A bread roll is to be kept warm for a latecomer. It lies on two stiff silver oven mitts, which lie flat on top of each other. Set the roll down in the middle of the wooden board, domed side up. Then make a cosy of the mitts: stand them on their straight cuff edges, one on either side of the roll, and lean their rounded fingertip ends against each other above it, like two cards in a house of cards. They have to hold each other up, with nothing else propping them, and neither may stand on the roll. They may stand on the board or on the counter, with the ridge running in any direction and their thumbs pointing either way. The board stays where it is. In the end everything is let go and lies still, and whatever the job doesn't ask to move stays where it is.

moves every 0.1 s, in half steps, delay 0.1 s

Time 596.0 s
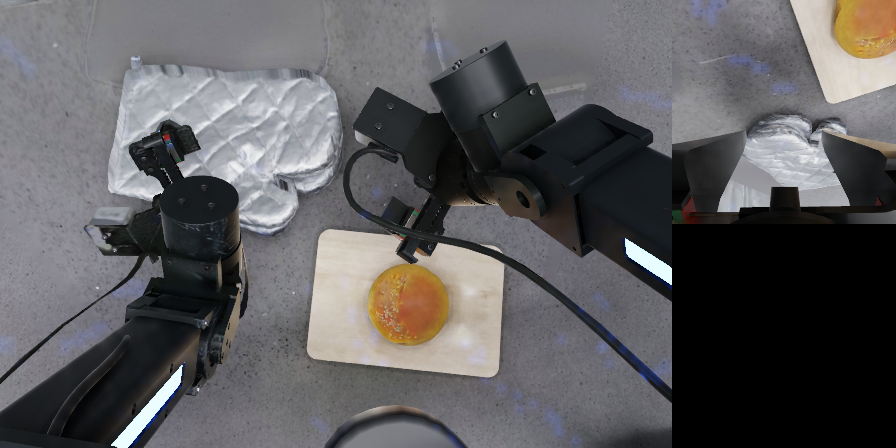C580 R517653290465592519451499413068 L456660298470557576520582447082

L500524492502502499500
L500516484
L499514473
L499512467
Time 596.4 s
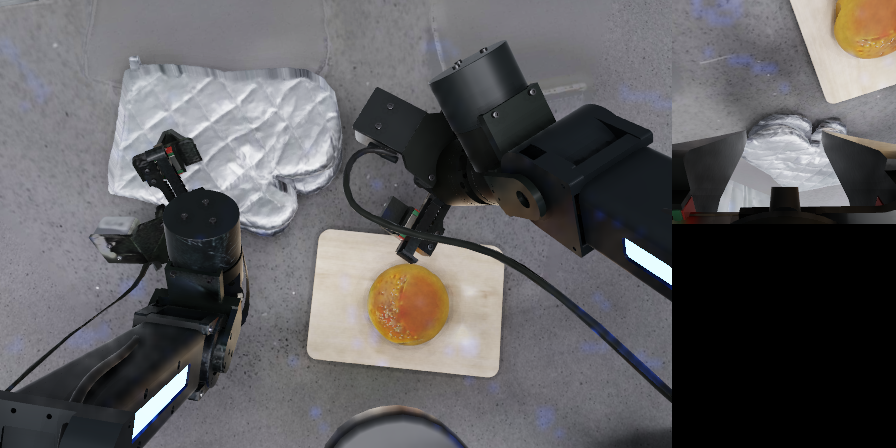C580 R517653290465592519451499413068 L455663296470555578520584449082

L501510465
L501494473
L503478482
L504470478
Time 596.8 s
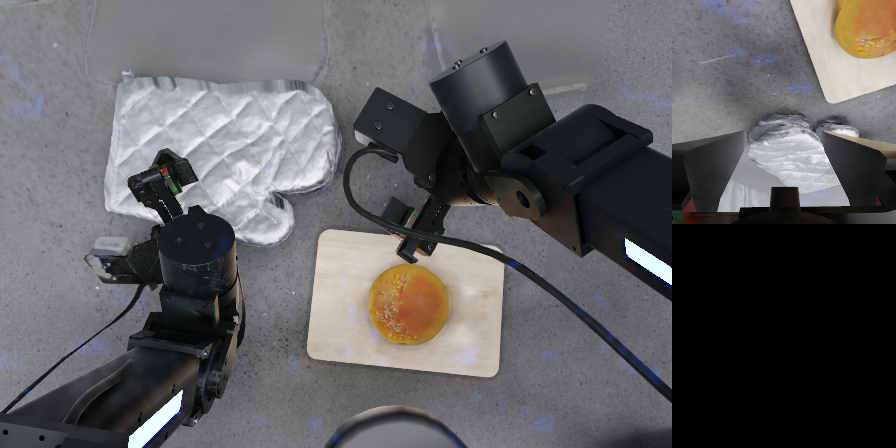C580 R517653290465592519451499413068 L455662291470556577520583448082

L502474468
L503488464
L504496470
L502498476
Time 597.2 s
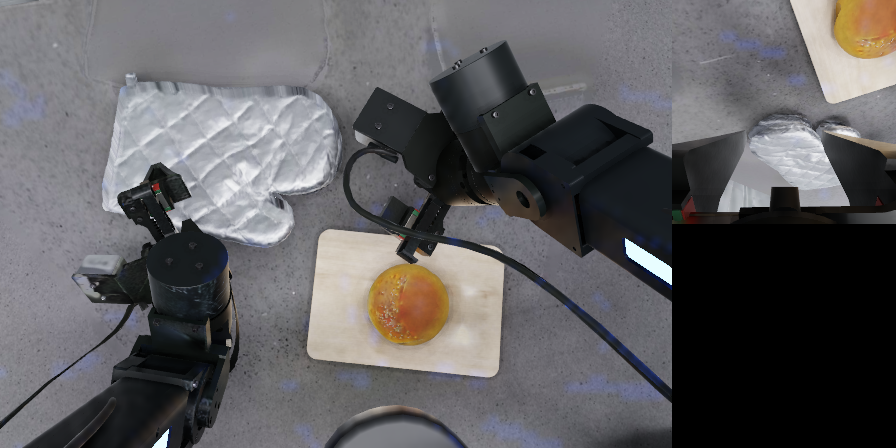C580 R517653290465592519451499413068 L454659285470557576520582446082

L502494484
L503492488
L503494488
L501494488
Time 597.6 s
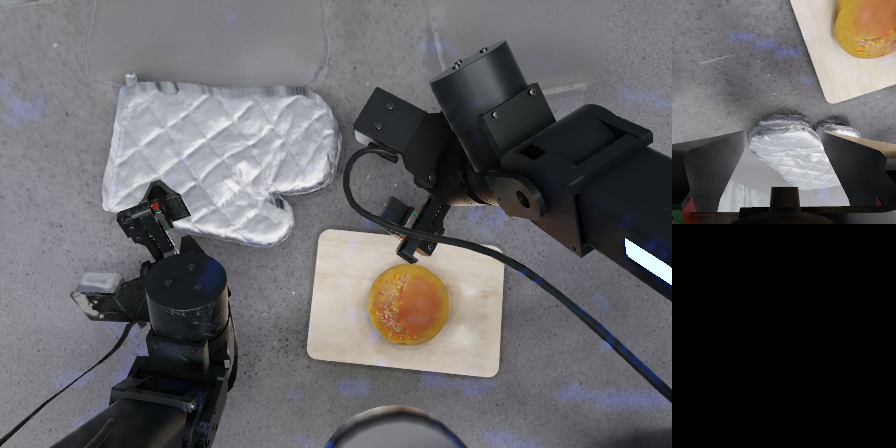C580 R517653290465592519451499413068 L454659281470557576519582446082

L502494486
L503494490
L503494497
L504492501
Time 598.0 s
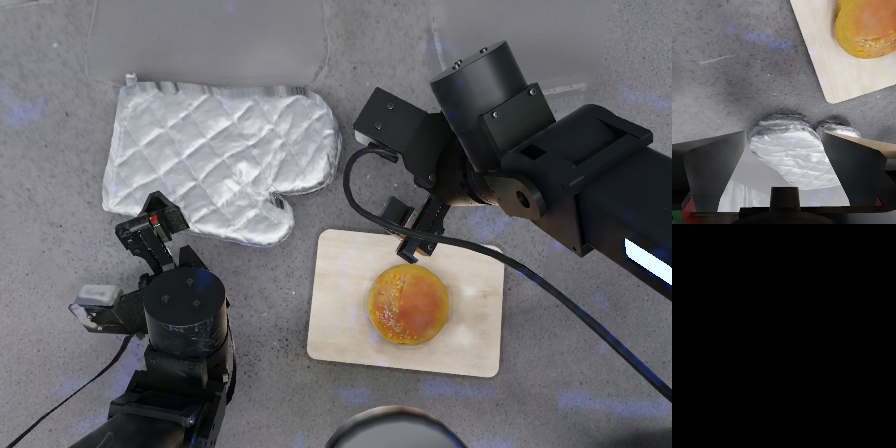C580 R517653290465592519451499413068 L454660279470557576519582446082

L503492503
L501494502
L501494502
L501494502
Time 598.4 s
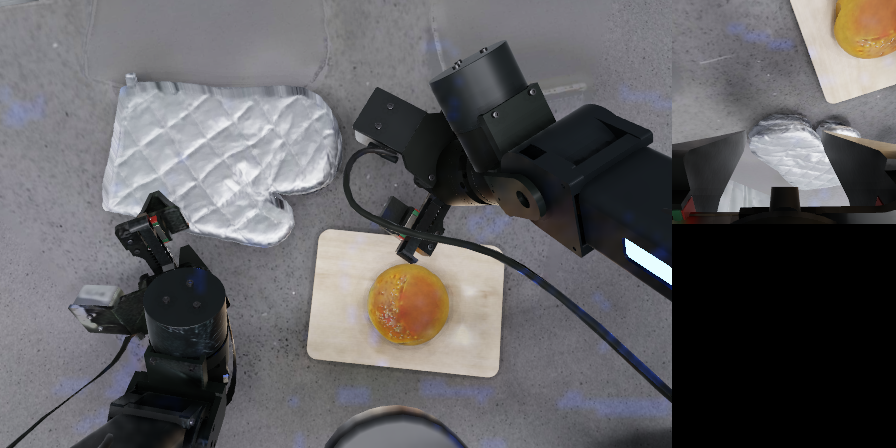C580 R517653290465592519451499413068 L454659279470557577520582447082

L502498501
hold
hold
hold
